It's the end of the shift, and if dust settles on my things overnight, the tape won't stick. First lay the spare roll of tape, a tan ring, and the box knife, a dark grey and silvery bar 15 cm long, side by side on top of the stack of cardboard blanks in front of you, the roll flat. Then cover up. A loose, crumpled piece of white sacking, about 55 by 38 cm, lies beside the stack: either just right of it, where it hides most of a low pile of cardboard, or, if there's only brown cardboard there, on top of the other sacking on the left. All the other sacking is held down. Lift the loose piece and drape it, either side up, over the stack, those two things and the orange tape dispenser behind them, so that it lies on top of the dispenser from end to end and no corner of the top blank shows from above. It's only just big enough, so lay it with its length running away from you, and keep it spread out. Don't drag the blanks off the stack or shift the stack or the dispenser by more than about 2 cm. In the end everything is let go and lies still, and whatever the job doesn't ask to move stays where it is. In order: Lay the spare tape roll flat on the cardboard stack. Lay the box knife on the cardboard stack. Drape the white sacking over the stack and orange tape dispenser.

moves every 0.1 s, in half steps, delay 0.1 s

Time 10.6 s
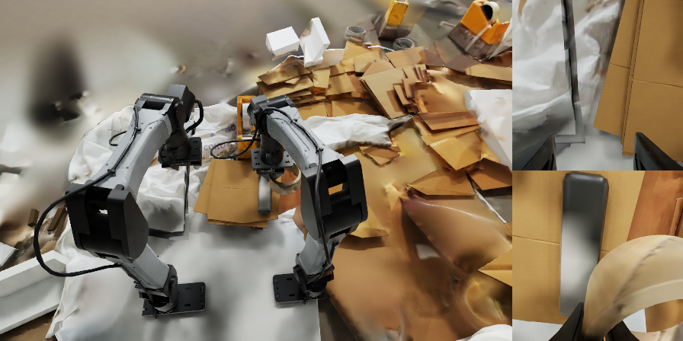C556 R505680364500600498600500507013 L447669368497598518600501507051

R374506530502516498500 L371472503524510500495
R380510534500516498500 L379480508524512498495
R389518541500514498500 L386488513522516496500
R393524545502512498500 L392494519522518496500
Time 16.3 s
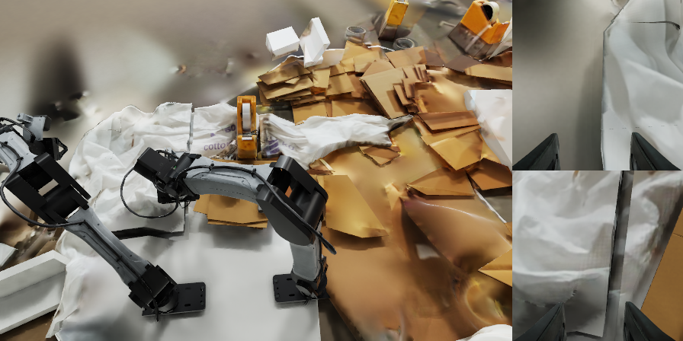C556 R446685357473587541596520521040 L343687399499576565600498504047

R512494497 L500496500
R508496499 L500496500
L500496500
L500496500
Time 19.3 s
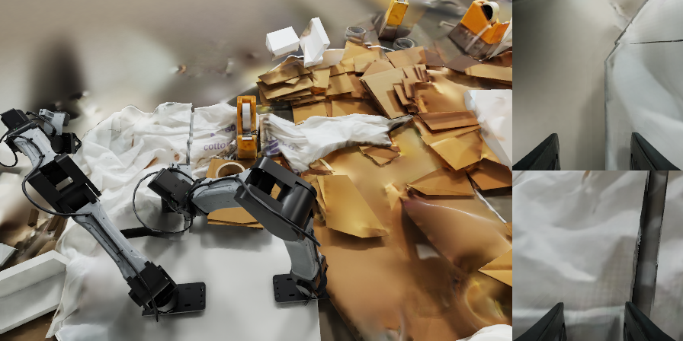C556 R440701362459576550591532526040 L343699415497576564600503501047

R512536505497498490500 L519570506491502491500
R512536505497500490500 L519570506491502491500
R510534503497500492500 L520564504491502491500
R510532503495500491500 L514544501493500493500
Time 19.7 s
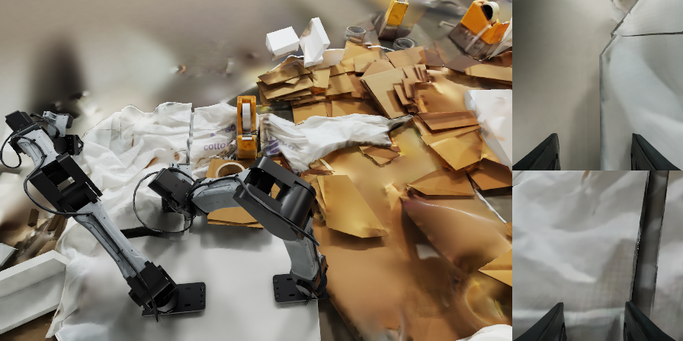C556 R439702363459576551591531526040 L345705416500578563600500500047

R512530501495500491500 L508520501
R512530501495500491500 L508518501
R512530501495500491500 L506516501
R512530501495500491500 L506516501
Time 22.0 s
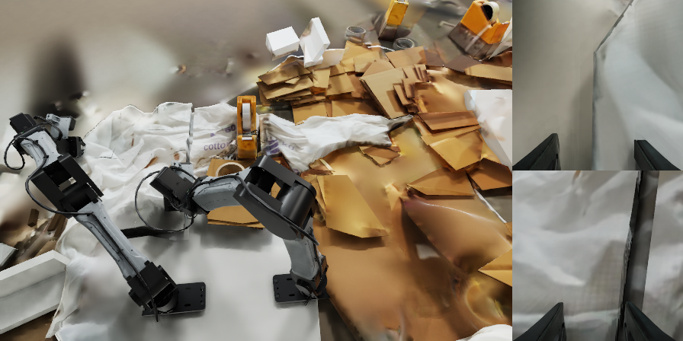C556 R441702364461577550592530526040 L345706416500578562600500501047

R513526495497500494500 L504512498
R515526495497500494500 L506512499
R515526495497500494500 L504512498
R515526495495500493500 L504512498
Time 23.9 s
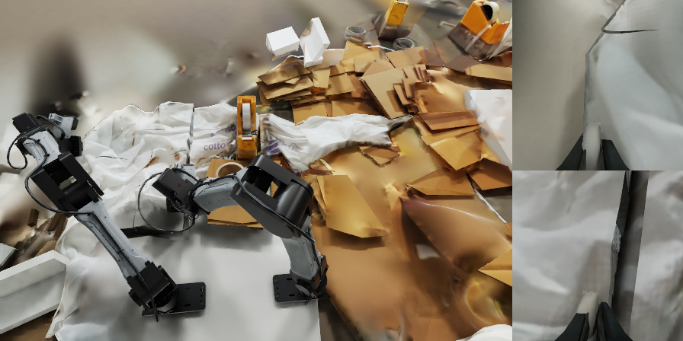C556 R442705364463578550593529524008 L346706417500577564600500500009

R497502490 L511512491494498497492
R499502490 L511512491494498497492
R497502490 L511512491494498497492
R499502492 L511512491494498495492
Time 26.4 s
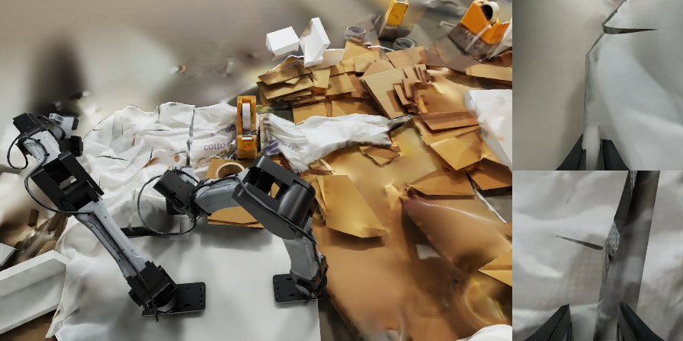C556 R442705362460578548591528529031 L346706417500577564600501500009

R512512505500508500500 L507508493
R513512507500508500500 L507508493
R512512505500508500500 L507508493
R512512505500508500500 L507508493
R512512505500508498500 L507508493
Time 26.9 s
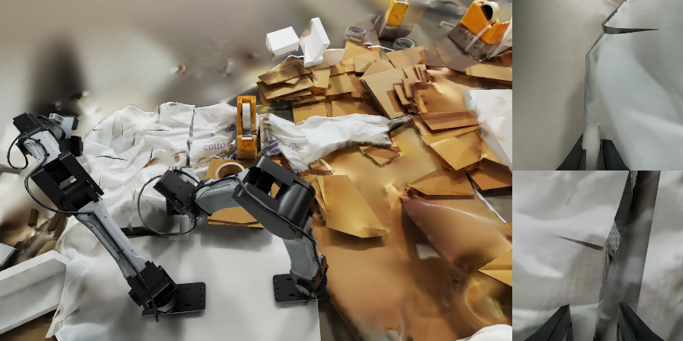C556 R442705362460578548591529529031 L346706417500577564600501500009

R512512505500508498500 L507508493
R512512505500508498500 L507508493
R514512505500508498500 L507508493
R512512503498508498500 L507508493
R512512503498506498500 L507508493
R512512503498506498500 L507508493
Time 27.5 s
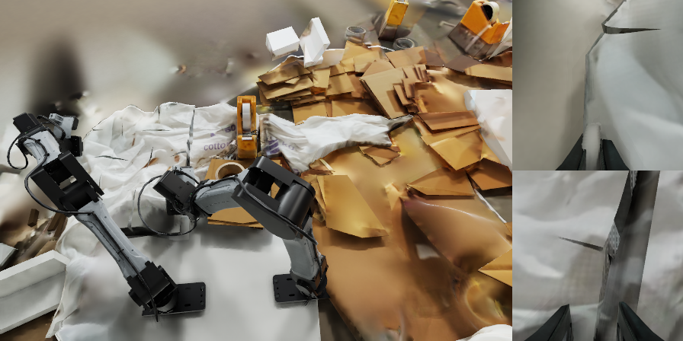C556 R442705362460578549591529529031 L346706417500577563600501500009

R506512503498506498469 L507508493
R502512502498506498469 L507510493
R494510499498504500490 L507510493
R490506499500502498491 L505508492
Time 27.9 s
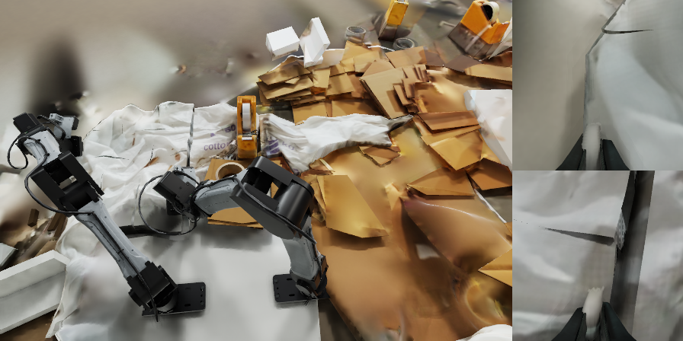C556 R442706362461578549592530526011 L347706417500577563600500500009

R492504501500500498491 L505510492
R492502503 L505508492
R492502503 L505508492
R492502501 L505508492
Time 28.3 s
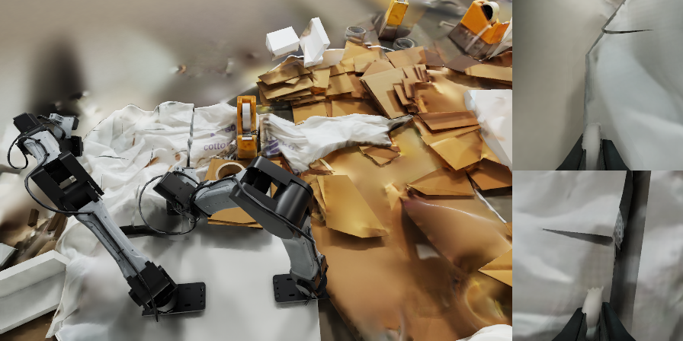C556 R442707362461578549592531524010 L347706417500577563600500500009

R492502503 L505508492
R492502503 L505508492
R492502501 L505508492
R494502501 L505508492
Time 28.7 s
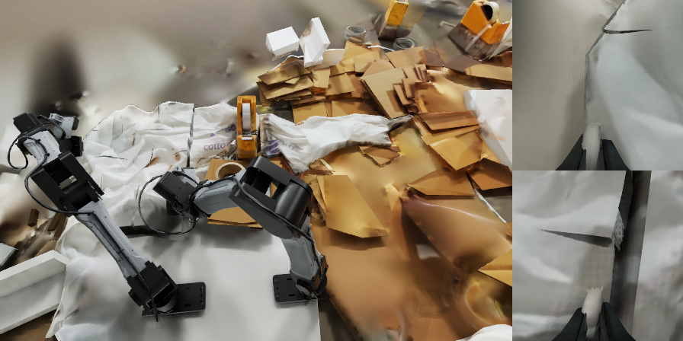C556 R442707362462578549592530524010 L347706417500577563600500500009

R494502501 L505508492
R494500501 L505508492
R494502501 L505508492
R494502501 L505508492
R494502501 L505508492
R494502501 L505510492
R494502501 L505508492
R494502501 L505508492
R494502501 L505508492
R503476492506498497491 L507468487502500498492
R510452481510500497491 L510426481508500499492
R513430473512500497491 L517390474514502497492
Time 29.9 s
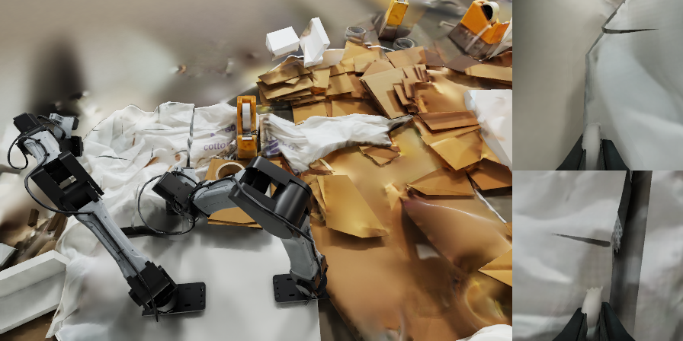C556 R443706362464578551593528524010 L348706416501578563600499500009

R509412469514500501491 L515356469520502500492
R505400470516502506492 L513324467528504503492
R498416480513502509492 L507330475528504505492
R491438487509500511492 L504350482528506505492
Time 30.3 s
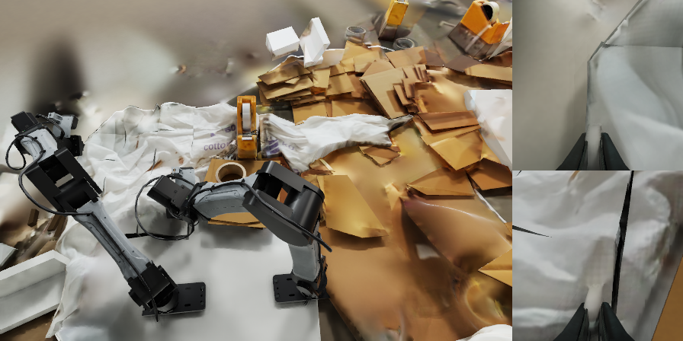C556 R446698358468577556595521524009 L351701413501578563600497501009

R489456491505498511492 L503356490528506505492
R487456493503498512492 L503356492528506505492
R485456492503498514493 L503356494528506505492
R485456492503498514493 L501356494527506507492
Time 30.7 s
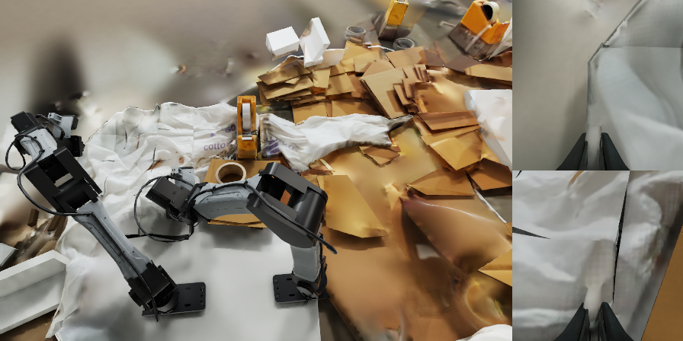C556 R447697358469576557595520524009 L351701412502578562600497501009

R485460492503498514493 L500358496527506507492
R488470495501498510493 L500358496527506507492
R490480499499500508493 L500358498527506507492
R492486499 L500356500529506509492
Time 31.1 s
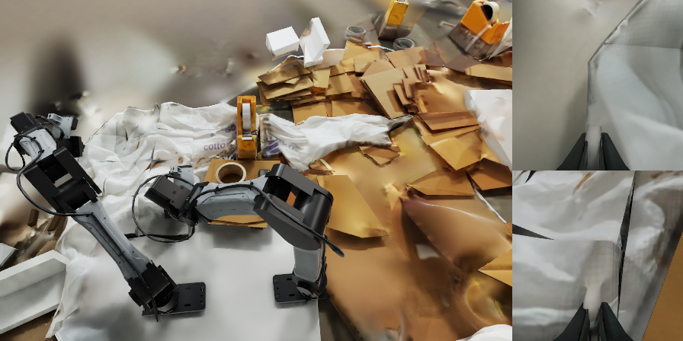C556 R446694357467575557594523526009 L351701412503578562600496501009

R494488501 L500358500529506509492
R494490503 L500358500529506509492
R494492503 L498356502527506509492
R500500500500500500493 L500500500500500500492
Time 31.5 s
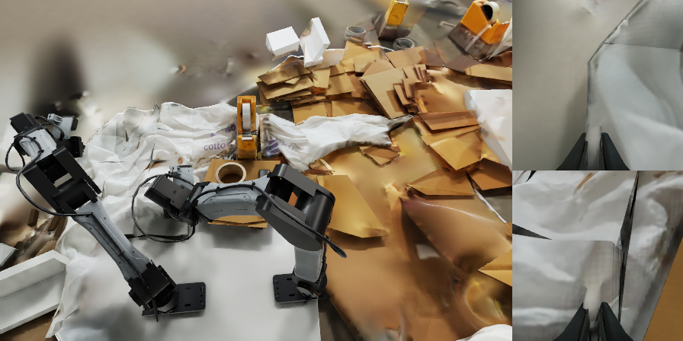C556 R445693356465575556594524526009 L352701411503578562600496501009

L500500500
L496494498
L494488495
L494484497
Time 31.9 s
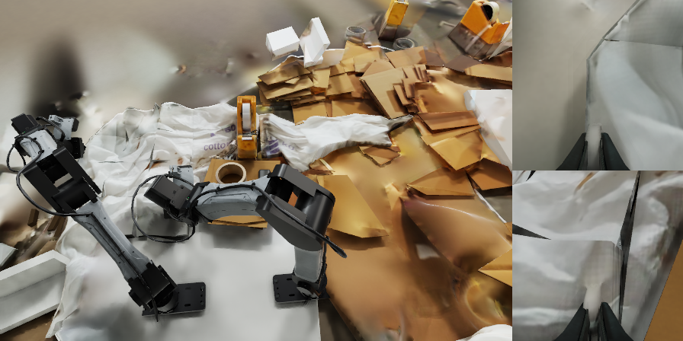C556 R445693356465575556594524526009 L352703411503579562600495501009

L492484497
L492484497
L494484497
R498500516 L493480511
R495500532 L491478527
R492498541 L486472539506500505492
R489496551 L487476547507500507492
R491496547 L493462548511500507492
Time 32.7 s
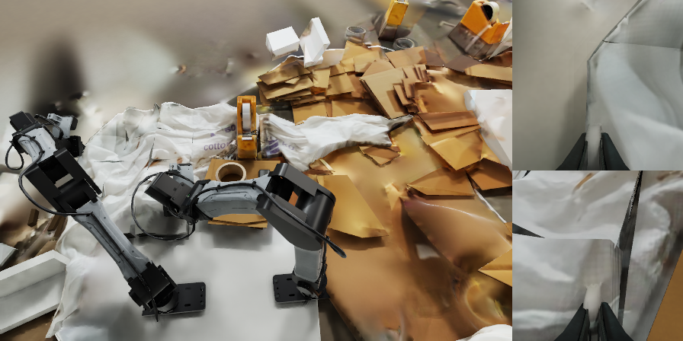C556 R445692358464575555593526526009 L352703412506581559600492502009

R498498538 L495438550515500510492
R501498526 L497414548521500512492
R506496523 L501404548523502512492
R506490521 L507398547523502510492
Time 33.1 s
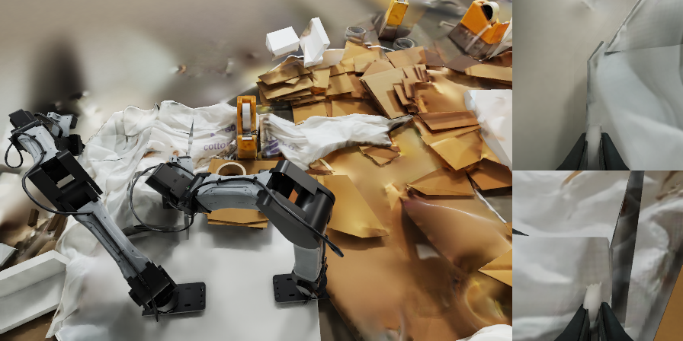C556 R445690361464575555593525526009 L351702412506581558600491502009

R506486521 L507386547525502513492
R504482521 L509382547527502513492
R500482520 L510382545527504511492
R500480520 L511376545527504511492
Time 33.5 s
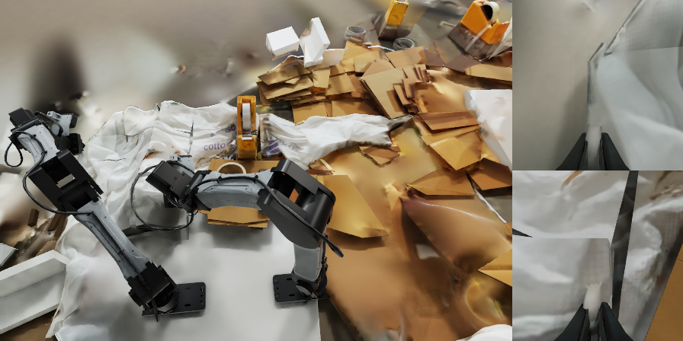C556 R446690361465576554594524526009 L352701412505581558600491503009

R500480518 L511370545529504513492
R502478518 L511364545531504511492
R500480518 L511366545531504511492
R500484518 L511364545531504511492
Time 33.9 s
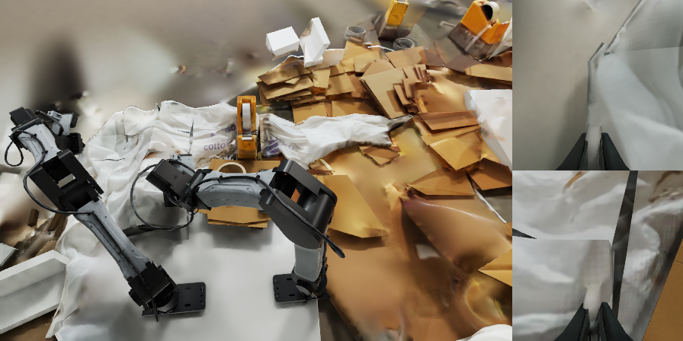C556 R446688362465576555594524526009 L352701412504582557600492504009

R500486518 L511366545531506511492
R500486518 L511364545531506511492
R498486518 L511364545531506511492
R498488516 L511366545531506511492
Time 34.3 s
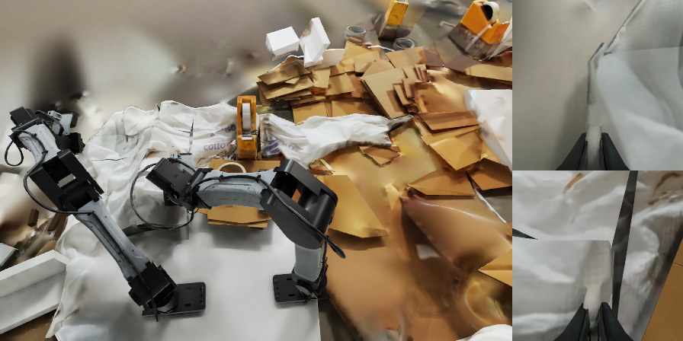C556 R446688362465576555593524526009 L352701412504582557600492504009

R501490512 L511362545533506509492
R501496506 L512364543533508507492
R502496504 L512362541535508508492
R502498502 L512362541535508508492
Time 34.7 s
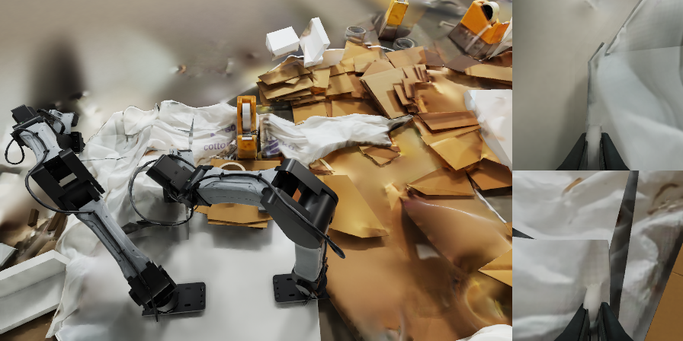C556 R446686364465575556593524527009 L352700412502583555600494505009

L512362541535508508492
L512362541535508508492
L512362541535508508492
L512362541535508508492
L512362541535508508492
L512364539535510508492
R502496502 L512360539535510508492
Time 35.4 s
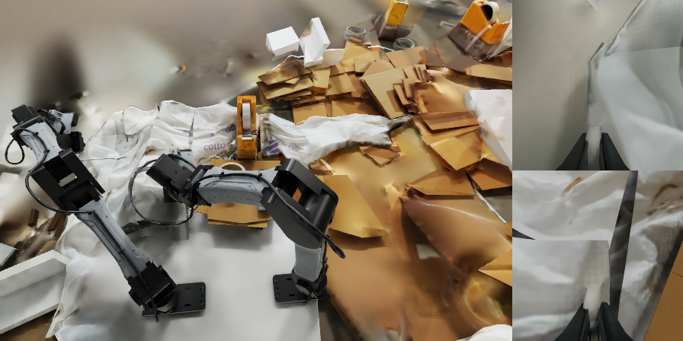C556 R446686364465575556593524526009 L352700412502584555600494506009

R502496500 L512362537535510508492
L512362539535510508492
L512362537536510506492
L512362537535510508492
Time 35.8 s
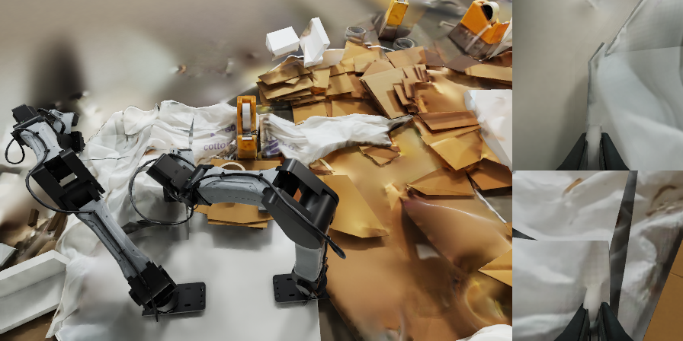C556 R446686364465575556593524526009 L352700413502584554600494506009

L512362539536510506492
L512362537536510506492
L512362539537510508492
L512362539537510508492
L512362537535510508492
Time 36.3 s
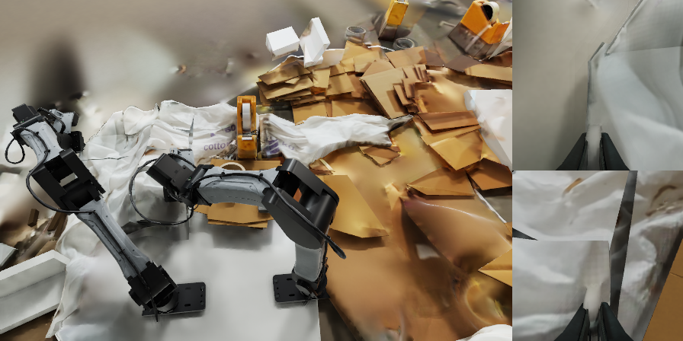C556 R446686364465575556593524526009 L352700412502584554600493507009

L512362537535510508492
L512362537537510508492
L512362539537512508492
L512364537535512508492
L512362537537512508492
L512362539537512508492
L512362537537512508492
L512362537537512508492
L512362537537512508492
L512362537537512508492
L512362537537512508492
L512362537537512508492
L512364537535512508492
L500500500500500500492
hold
L498504502
L498514502
R485506505 L487512511508502503492
R471512507 L476512518514502503492
R461518510 L470510523519502506492
R463534508 L463510528523504506492
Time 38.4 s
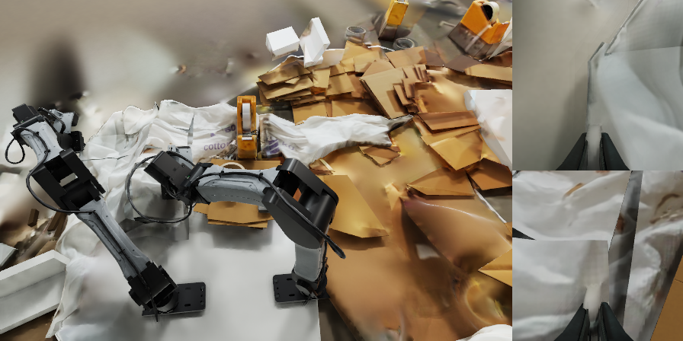C556 R443683366463574557593526527009 L352700412502584554600493507009

R469542507497500494493 L461512532525504507492
R476536504 L461510530523504508492
R478530504 L458510534523504510492
R478528502 L454510536525504513492
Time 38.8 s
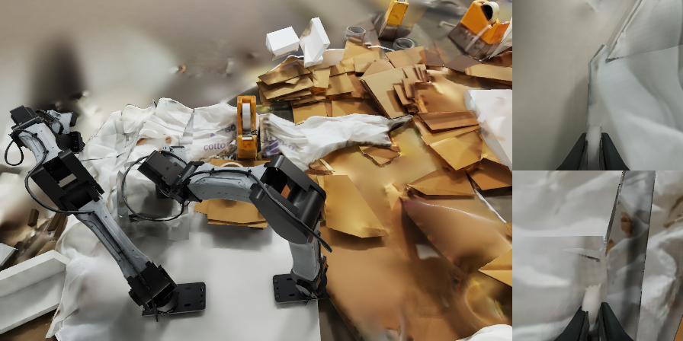C556 R440686367464575556593525527009 L352700413504582557599490507009

R478530502 L452510539527504515492
R478532502 L448510541526504517492
R476532502 L445510545526504521492
R478530500 L445510545526504523492
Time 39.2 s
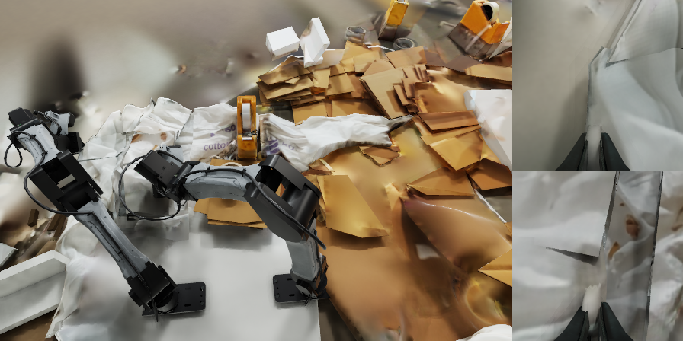C556 R438686368464574557593524526009 L351700413507580559599487507009

R484530498 L445510545524504525492
R490528497 L445510545524504525492
R492528497 L445510545523504526492
R492528497 L447510545523504526492
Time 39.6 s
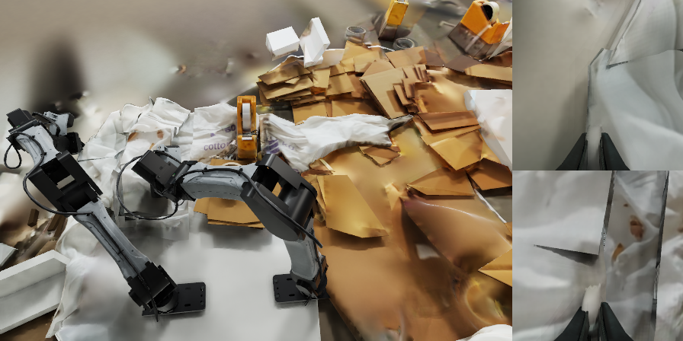C556 R437687368464574557593525526009 L351700413508580560599485507009

R490528497 L447510543521502526492
R492524497 L447510543521502526492
R494514497 L447510543521502526492
R496506496 L447510543521502526492
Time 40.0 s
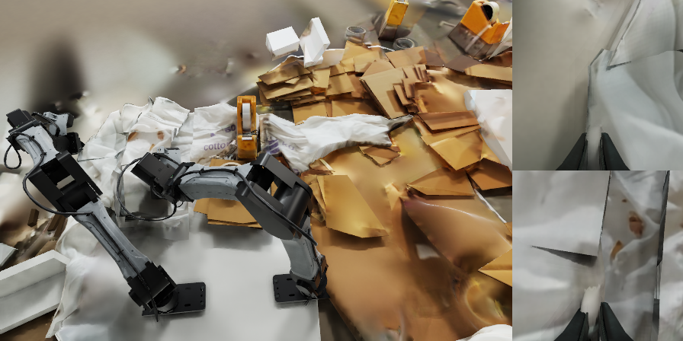C556 R436690368466575556594524525009 L351700413508579560599485507009

R496502496 L447510543521502526492
R498504496 L447510543521502526492
R498504498 L447510543521502526492
R498504498 L447510543521502526492
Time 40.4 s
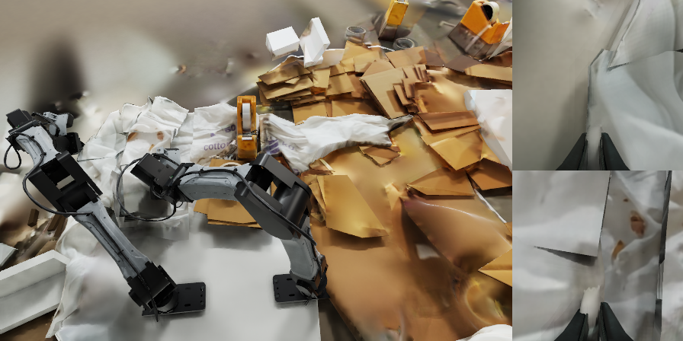C556 R436690368466575557594524525009 L351700413508579560599485507009

R500504498 L447510543521502526492
L447510543521502526492
R500500500500500500493 L500500500500500500492
hold
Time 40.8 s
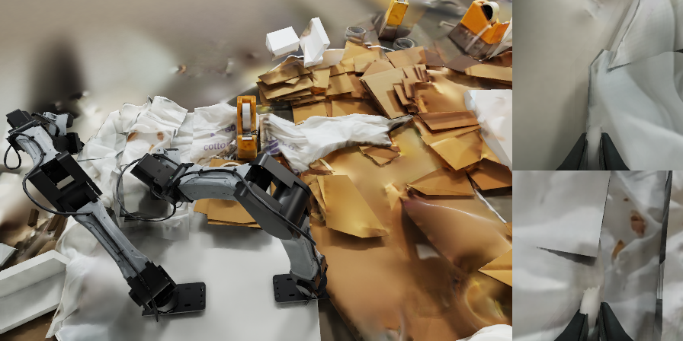C556 R436690368466575556594524525009 L351700413508579561599485507009

L502498500
hold
hold
hold
hold
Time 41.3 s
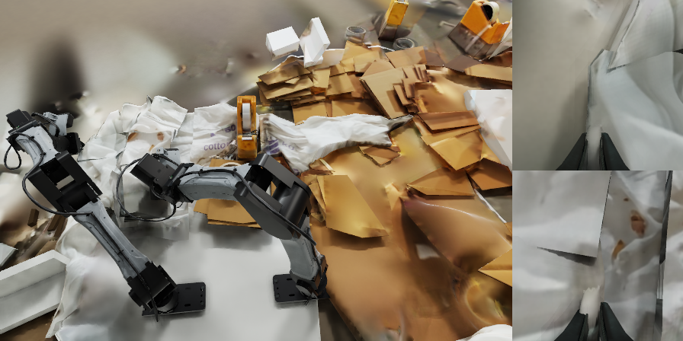C556 R436690368466575556594524525009 L351700413508579561599484507009

hold
R516498485 L501506494505504511492
R531498469 L501514486507506515492
R545498452 L502520478506510519492
R554496441 L503524470504512521492
R541496434 L502526458500510516492
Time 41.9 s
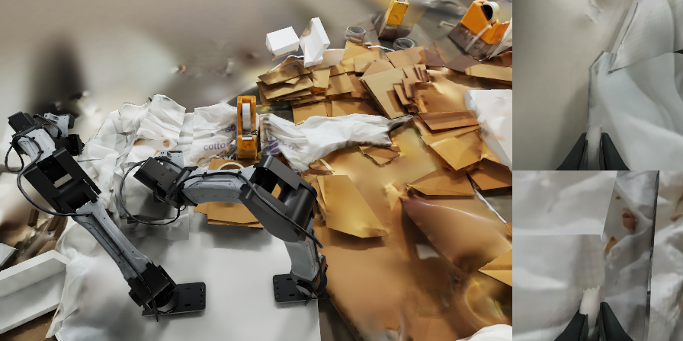C556 R440689364467574559594523524009 L352700413504576565599491505009

R529502431 L502526444497508512492
R527504434 L501526432495508508492
R530504439 L502526422493508505492
R526498440 L506514418494508501492
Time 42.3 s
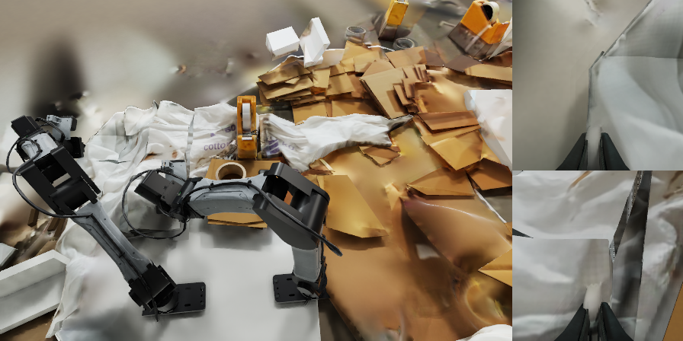C556 R442688357467573560594522525009 L352701412500573568600498503009

R522496438492498501493 L507502410494506499492
R520486440492498503493 L509478408494504495492
R518480440491498505493 L511454411497504494492
R516474441491498507493 L511432411499502492492
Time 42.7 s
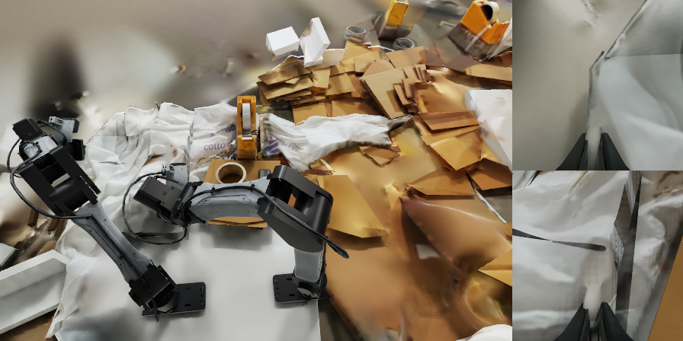C556 R444687355469572562595519525009 L352701411499572569600503499009

R516468445493498507493 L511410409503500492492
R515472449493498507493 L509410412503500492492
R515468451493498507493 L509392412505498492492
R515466451493498507493 L509378410509498495492
